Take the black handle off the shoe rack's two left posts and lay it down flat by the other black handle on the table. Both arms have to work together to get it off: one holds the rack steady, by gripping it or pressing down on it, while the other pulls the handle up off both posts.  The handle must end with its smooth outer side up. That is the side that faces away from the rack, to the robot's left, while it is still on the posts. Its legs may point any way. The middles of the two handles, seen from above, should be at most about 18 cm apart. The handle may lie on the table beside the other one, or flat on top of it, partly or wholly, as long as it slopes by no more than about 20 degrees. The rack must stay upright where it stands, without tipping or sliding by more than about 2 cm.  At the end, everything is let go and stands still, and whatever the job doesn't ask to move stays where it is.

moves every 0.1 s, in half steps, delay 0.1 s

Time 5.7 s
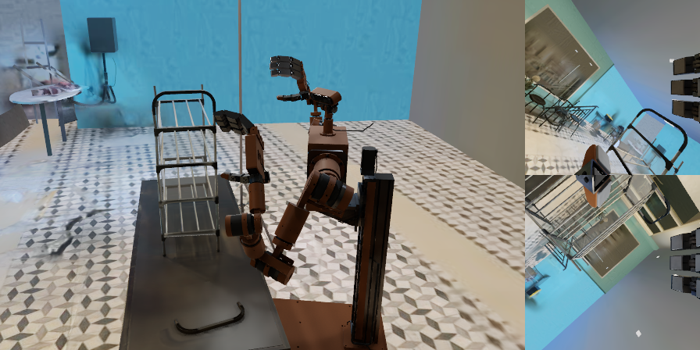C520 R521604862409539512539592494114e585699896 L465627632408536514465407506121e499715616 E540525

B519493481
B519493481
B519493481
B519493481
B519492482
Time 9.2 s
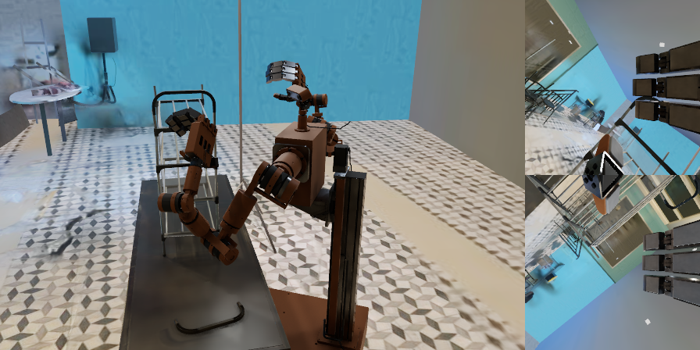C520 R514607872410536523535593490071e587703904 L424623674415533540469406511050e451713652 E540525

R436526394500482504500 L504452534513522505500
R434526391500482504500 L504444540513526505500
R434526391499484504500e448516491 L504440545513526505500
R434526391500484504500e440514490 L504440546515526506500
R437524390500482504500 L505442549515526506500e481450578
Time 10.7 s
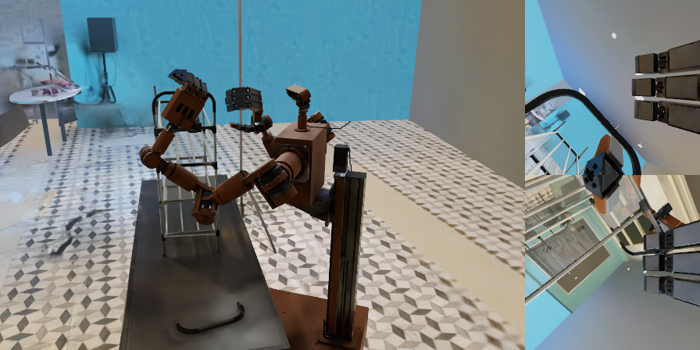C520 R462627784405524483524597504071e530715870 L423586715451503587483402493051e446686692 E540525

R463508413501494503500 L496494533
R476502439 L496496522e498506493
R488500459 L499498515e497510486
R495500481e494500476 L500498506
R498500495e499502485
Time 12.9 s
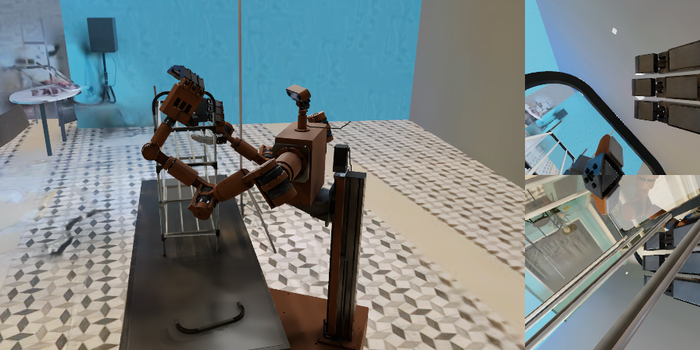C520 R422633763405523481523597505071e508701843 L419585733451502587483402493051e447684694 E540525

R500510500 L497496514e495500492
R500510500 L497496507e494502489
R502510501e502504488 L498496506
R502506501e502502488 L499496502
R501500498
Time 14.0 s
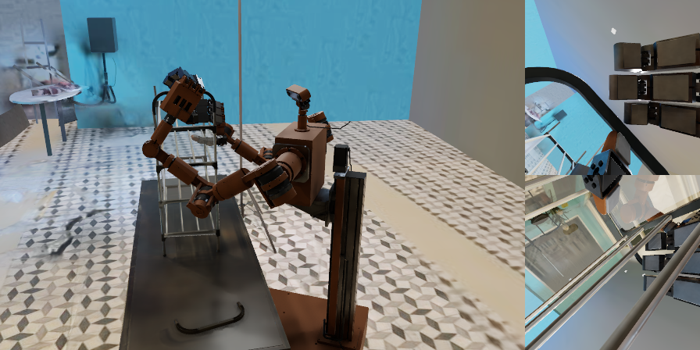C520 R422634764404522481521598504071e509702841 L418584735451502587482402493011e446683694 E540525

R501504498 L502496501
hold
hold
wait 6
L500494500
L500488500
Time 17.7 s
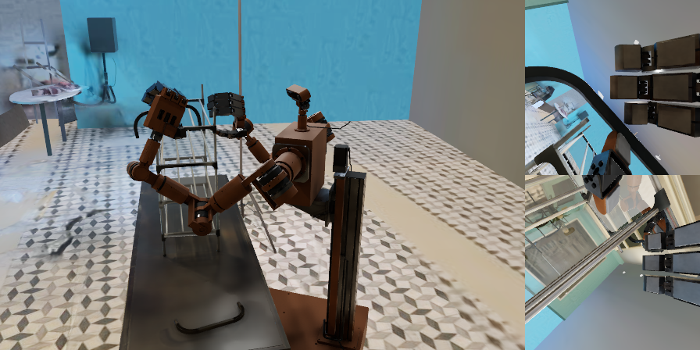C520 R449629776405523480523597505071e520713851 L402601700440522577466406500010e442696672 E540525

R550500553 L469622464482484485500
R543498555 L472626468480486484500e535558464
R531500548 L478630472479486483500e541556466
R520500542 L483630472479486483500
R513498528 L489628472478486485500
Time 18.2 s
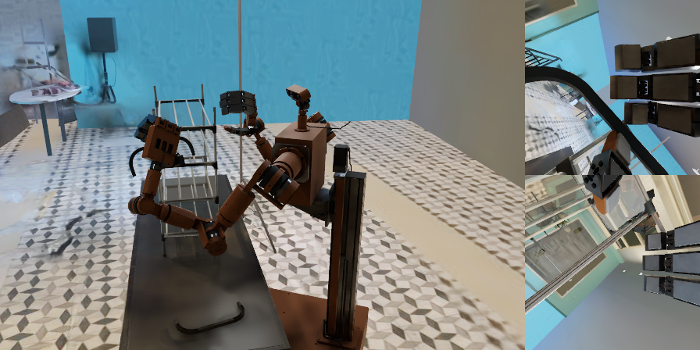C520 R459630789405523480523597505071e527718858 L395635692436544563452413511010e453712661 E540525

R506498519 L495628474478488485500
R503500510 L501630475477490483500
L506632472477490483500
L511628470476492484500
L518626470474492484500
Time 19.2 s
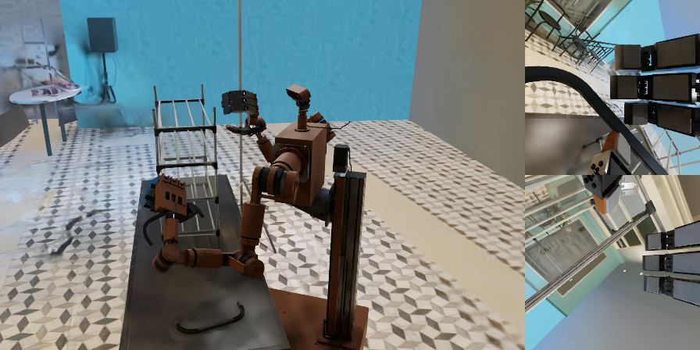C520 R460630791405523480523597505071e529718861 L404703676447581524427442536009e483732639 E540525

L551616462476500484500
L556612459474500484500
L559610456474500484500
L565606454476502484500
L571604454477504483500
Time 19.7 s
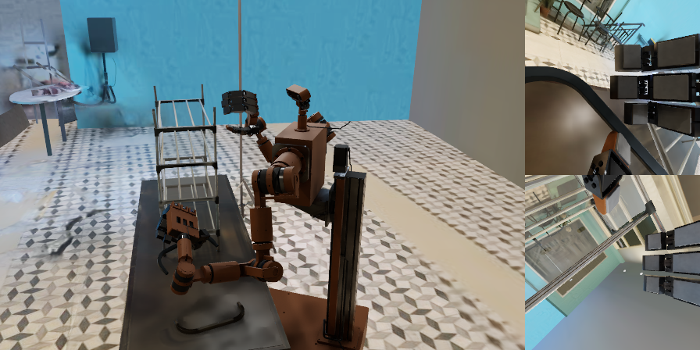C520 R460630791405523480523597505071e529718861 L419732665459591504420462547009e500735630 E540525

L575598456479504483500
L578598453479504483500
L576592456480504484500
L576588458482506485500
L563580468485506488500
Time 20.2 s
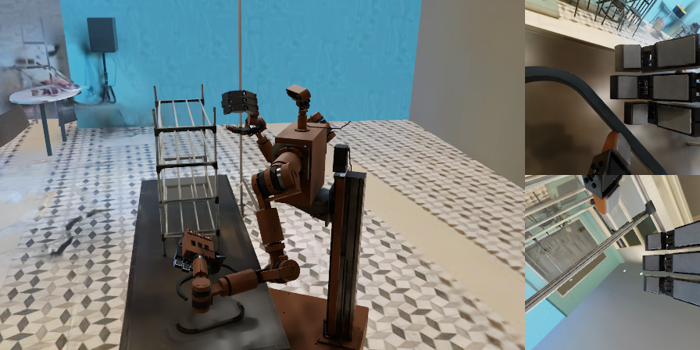C520 R460630791405523480523597505071e529718861 L439758653472595488419484556009e514734623 E540525

L548570480490504492500
L528556489496502494500e521492489
L511546498e507496492
L504530500
L502516501
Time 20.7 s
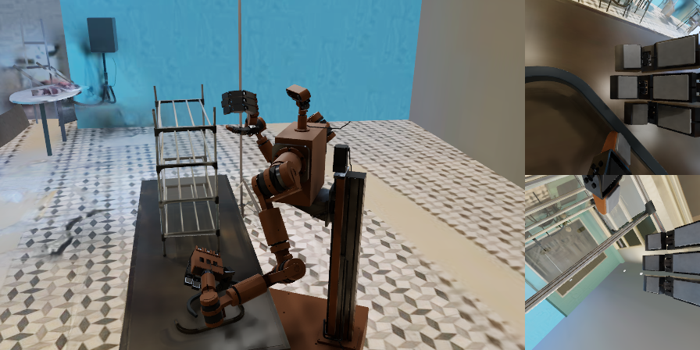C520 R460630791405523480523597505071e529718861 L445772650476596484419489558009e520732620 E540525

L500514500
L500512500
L500512500
L500512500
L500506500
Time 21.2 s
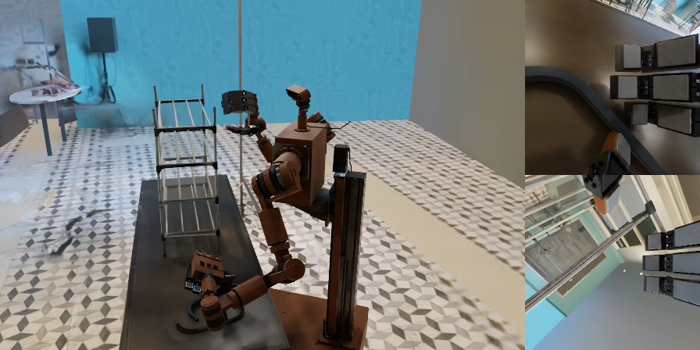C520 R460630791405523480523597505071e529718861 L446776650476596484419490558009e520732621 E540525

hold
hold
hold
L500496500500500500526
L500492500500500500526
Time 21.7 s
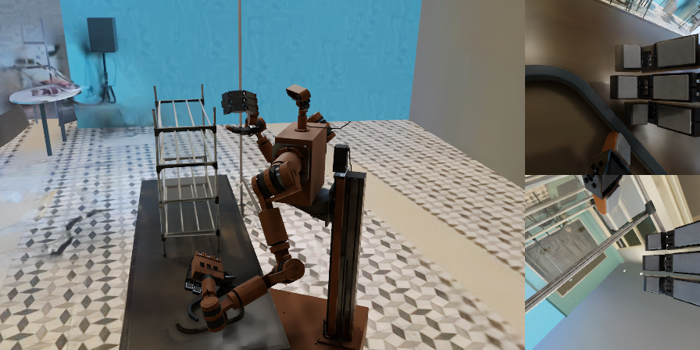C520 R460630791405523480523597505071e529718861 L446775650476596484419490558027e520732620 E540525

L500490500500500500507
L500490500
L500482500
L500474500
L500454500
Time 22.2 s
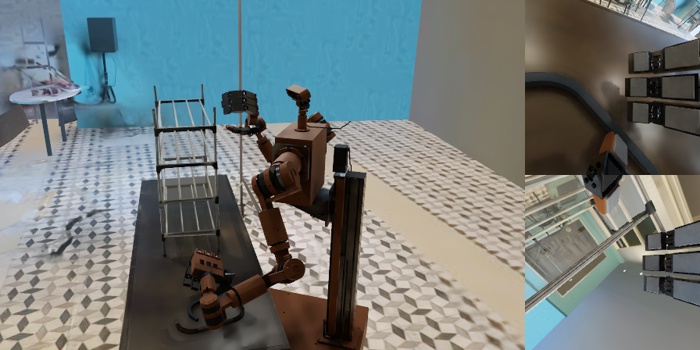C520 R460630791405523480523597505071e529718861 L445771650476596484419490558034e520732620 E540525

L500436500
L497418501
L498410499
L498412499
L500416500e500484466
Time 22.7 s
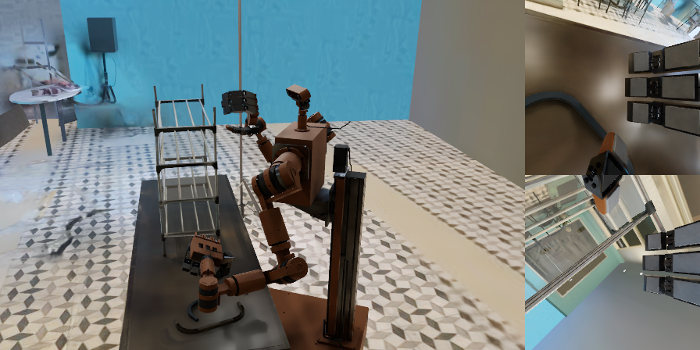C520 R460630791405523480523597505071e529718861 L446751650477596484419490558034e520731617 E540525

L498434499e503482463
L498450499
L500468500
L500482500
L500492500e507488481
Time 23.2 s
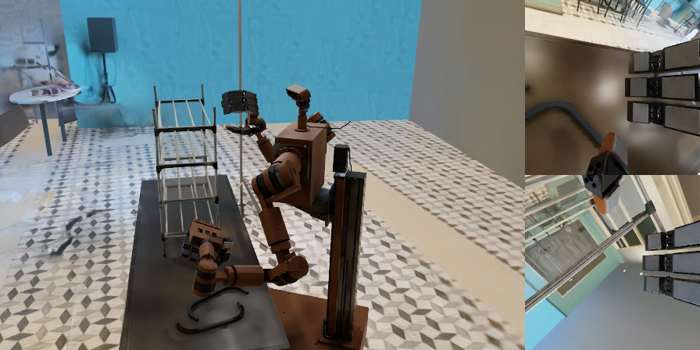C520 R460630791405523480523597505071e529718861 L445739650476596484419490558034e519729612 E540525

Le508490484
hold
hold
hold
hold
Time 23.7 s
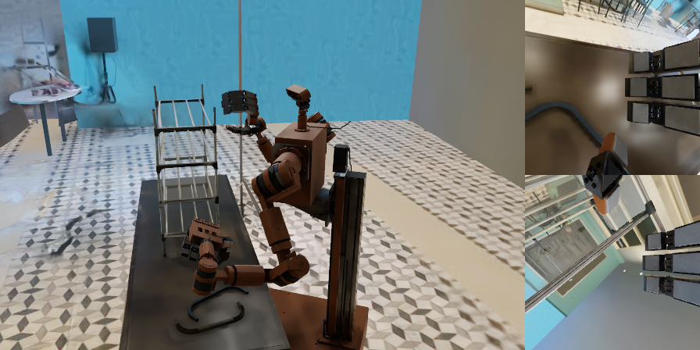C520 R460630791405523480523597505071e529718861 L445738650476596484419490558035e520728610 E540525

hold
hold
hold
hold
hold
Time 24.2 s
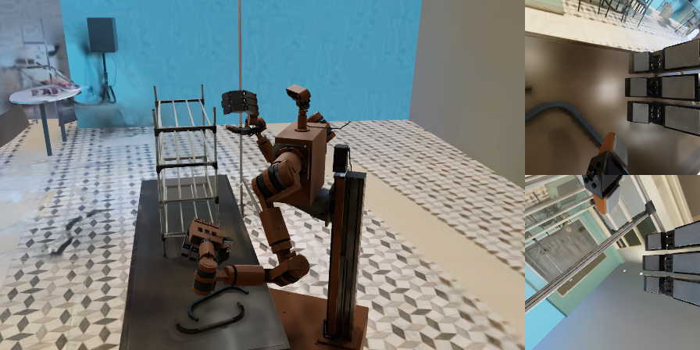C520 R460630791405523480523597505071e529718861 L445738650476596484419490558035e520728610 E540525

hold
hold
hold
hold
hold
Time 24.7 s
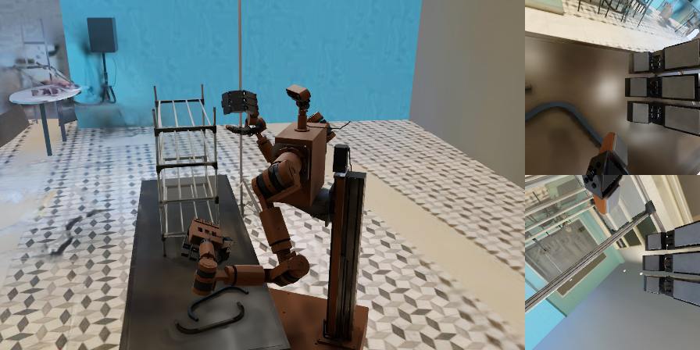C520 R460630791405523480523597505071e529718861 L445738650476596484419490558035e520728610 E540525

done
